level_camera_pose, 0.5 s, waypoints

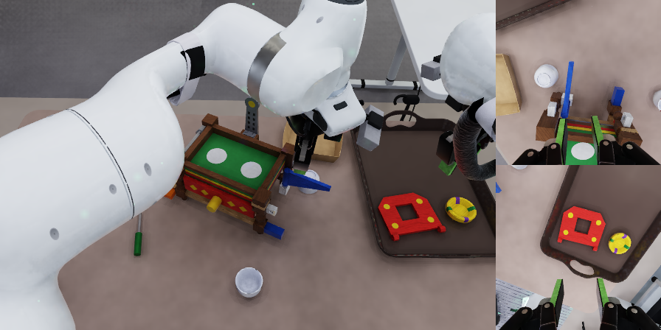R 363 506 416, 4 100 0, 89 -3 46, 46. L 104 567 466, -2 100 4, -25 3 -97, 34. Camera 743, 0 78 63, 100 0 0
R591627354504600500589497546046 L526642367498600504475503403034

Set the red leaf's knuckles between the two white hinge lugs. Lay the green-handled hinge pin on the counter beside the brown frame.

R590635359510600501569492572046 L512635361498599511505511401034
